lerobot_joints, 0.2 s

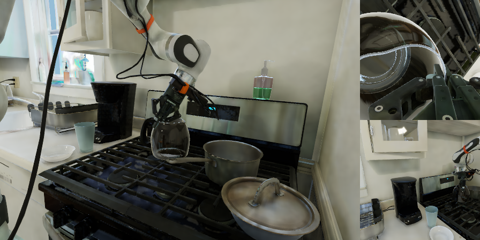R joints 1 19 -14 -103 18 94 -67, 510 -38 208, -39 34 -86, -64 57 51, 5. Camera -85 -459 389, 86 46 -21, 48 -87 4
{"j1.pos": 0.8, "j2.pos": 19.4, "j3.pos": -13.8, "j4.pos": -103.1, "j5.pos": 18.0, "j6.pos": 94.1, "j7.pos": -67.3, "grip.pos": 6}

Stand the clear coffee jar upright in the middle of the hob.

{"j1.pos": 0.2, "j2.pos": 18.0, "j3.pos": -14.4, "j4.pos": -105.1, "j5.pos": 18.2, "j6.pos": 94.9, "j7.pos": -67.1, "grip.pos": 0}
